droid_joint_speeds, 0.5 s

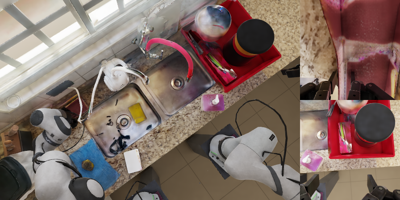R joints 9 -67 -41 -130 -34 88 -18, 201 -591 462, 26 -2 -97, -9 -100 0, 88. L joints 21 41 -15 -103 4 141 -84, 646 338 17, 0 -12 -99, 100 0 0, 30. Camera 318 16 1214, 13 -9 -99, -58 -82 0

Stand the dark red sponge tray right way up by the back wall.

[0.00, 0.00, 0.00, 0.00, 0.00, 0.00, 0.00, 0.00, 0.03, 0.01, 0.02, 0.04, -0.02, -0.03, 0.06, 0.66]
